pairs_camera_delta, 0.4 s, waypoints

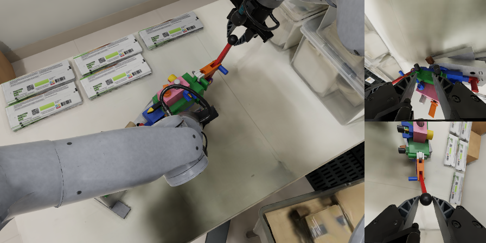R 131 -214 799, -34 38 86, -60 -79 12, 27. L 21 -15 745, 16 -24 96, -84 48 26, 33. Camera 809, 0 -46 -89

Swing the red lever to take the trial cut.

R: grip=-27 | L: position x=+38 y=-18 z=+36 rotation rx=+8.6 ry=-1.2 rz=-25.4 grip=+1
